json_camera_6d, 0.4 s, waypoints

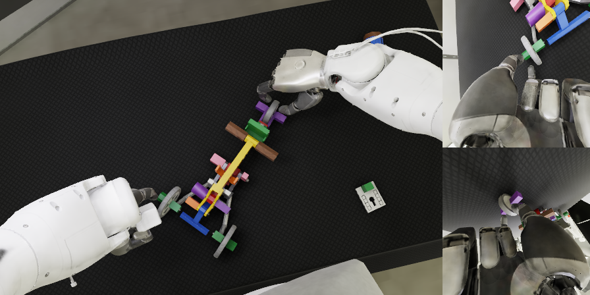R 120 -96 936, -22 37 90, 80 60 -5, 23, tips -42 -81 195, -40 -112 196, -20 -77 100, 0 -78 94, 18 -84 82. L -143 115 875, 59 -21 78, -35 80 48, 22, tips -42 81 193, -41 111 193, -22 77 101, -3 78 96, 16 84 85. Camera 940, 0 -26 -97
{"right": {"position": [0.120, -0.096, 0.936], "rotation": [0.564, -0.707, 0.426, 0.796, 0.603, -0.053], "gripper": 0.023, "thumb": [-0.042, -0.081, 0.195], "index": [-0.040, -0.112, 0.196], "middle": [-0.020, -0.077, 0.100], "ring": [0.000, -0.078, 0.094], "little": [0.018, -0.084, 0.082]}, "left": {"position": [-0.143, 0.115, 0.875], "rotation": [0.729, 0.558, -0.396, -0.353, 0.802, 0.481], "gripper": 0.022, "thumb": [-0.042, 0.081, 0.193], "index": [-0.041, 0.111, 0.193], "middle": [-0.022, 0.077, 0.101], "ring": [-0.003, 0.078, 0.096], "little": [0.016, 0.084, 0.085]}}

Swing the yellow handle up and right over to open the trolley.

{"right": {"position": [0.118, -0.092, 0.948], "rotation": [0.567, -0.707, 0.423, 0.795, 0.605, -0.054], "gripper": 0.025, "thumb": [-0.042, -0.081, 0.195], "index": [-0.040, -0.112, 0.196], "middle": [-0.020, -0.077, 0.100], "ring": [0.000, -0.078, 0.094], "little": [0.018, -0.084, 0.082]}, "left": {"position": [-0.143, 0.115, 0.875], "rotation": [0.729, 0.559, -0.395, -0.354, 0.802, 0.481], "gripper": 0.024, "thumb": [-0.042, 0.081, 0.192], "index": [-0.041, 0.110, 0.193], "middle": [-0.022, 0.077, 0.101], "ring": [-0.003, 0.078, 0.096], "little": [0.016, 0.084, 0.085]}}
